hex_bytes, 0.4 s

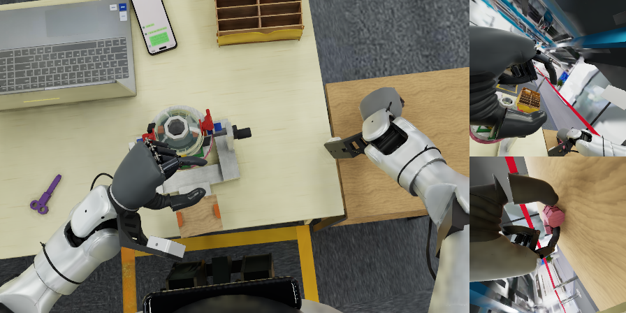R 332 1215 327, 53 85 2, -6 1 100, 42, tips 70 87 125, 69 129 145, 46 91 76, 21 106 83, 1 113 79. L -57 848 142, 91 32 26, -8 75 -65, 49, tips 61 -96 112, 58 -146 127, 32 -104 59, 13 -114 66, -8 -116 61. Camera 1233, 0 98 20, 100 0 0

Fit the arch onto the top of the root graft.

7FE80480780980780298F8008008008008008008008008008008008008008008008008008008008008007FB800800800800800800800800800800800800800800800
